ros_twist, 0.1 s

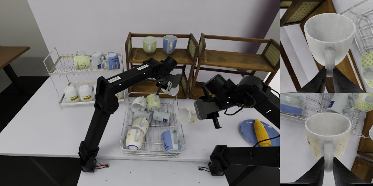R 136 -200 214, 45 25 -86, 85 18 50, 13. L 379 -77 183, 59 -27 -76, -65 40 -65, 13. Camera -322 50 704, 76 2 -65, 2 -100 0

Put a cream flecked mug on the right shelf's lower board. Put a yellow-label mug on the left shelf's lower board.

right_twist: {linear: {x: 0.179, y: -0.062, z: -0.064}, angular: {x: 0.43, y: -0.09, z: -1.34}}
right_gripper: {position: 0.000}
left_twist: {linear: {x: 0.053, y: 0.025, z: -0.054}, angular: {x: -0.96, y: 0.06, z: 1.12}}
left_gripper: {position: 0.000}
